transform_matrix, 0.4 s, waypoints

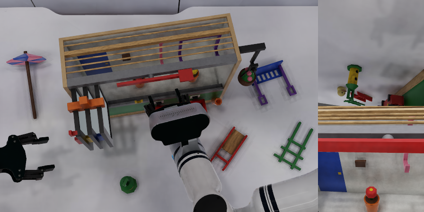R 401 -9 127, 78 22 -58, 27 -96 -2, 54. L 281 240 142, 21 -84 -50, 95 30 -10, 54. Camera 156 4 868, 30 0 -96, -1 -100 0
right matrix: 0.562 0.265 0.783 0.401 0.142 -0.964 0.224 -0.009 0.815 -0.015 -0.580 0.127; gripper: 0.054
left matrix: -0.232 0.950 0.209 0.281 0.457 0.296 -0.838 0.240 -0.858 -0.099 -0.503 0.142; gripper: 0.054

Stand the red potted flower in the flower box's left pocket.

right matrix: 0.562 0.266 0.783 0.399 0.142 -0.964 0.226 0.023 0.815 -0.016 -0.580 0.124
left matrix: -0.231 0.950 0.209 0.281 0.459 0.296 -0.838 0.240 -0.858 -0.098 -0.504 0.142
